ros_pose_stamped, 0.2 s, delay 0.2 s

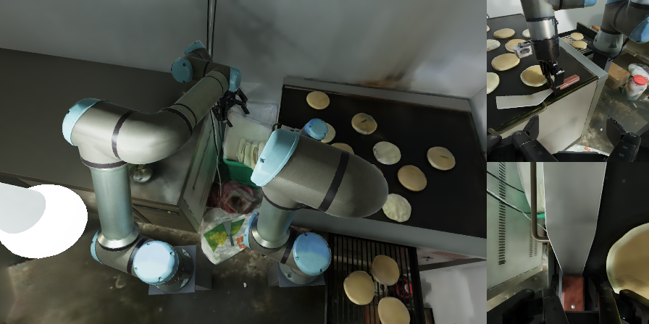R 409 -216 167, 10 24 -96, -22 -94 -26, 42. L 526 -39 334, -55 -50 -67, -67 74 0, 87. Camera -108 -23 1178, 47 -2 -88, -5 -100 0
right_pose: {position: {x: 0.4085, y: -0.2161, z: 0.1668}, orientation: {x: -0.984, y: 0.118, z: -0.037, w: 0.128}}
right_gripper: {position: 0.0421}
left_pose: {position: {x: 0.5262, y: -0.0389, z: 0.3337}, orientation: {x: 0.329, y: -0.852, z: 0.145, w: 0.380}}
left_gripper: {position: 0.0871}

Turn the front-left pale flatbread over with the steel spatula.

right_pose: {position: {x: 0.4087, y: -0.2168, z: 0.1690}, orientation: {x: -0.984, y: 0.118, z: -0.037, w: 0.127}}
right_gripper: {position: 0.0012}
left_pose: {position: {x: 0.5263, y: -0.0388, z: 0.3337}, orientation: {x: 0.329, y: -0.852, z: 0.145, w: 0.380}}
left_gripper: {position: 0.0876}
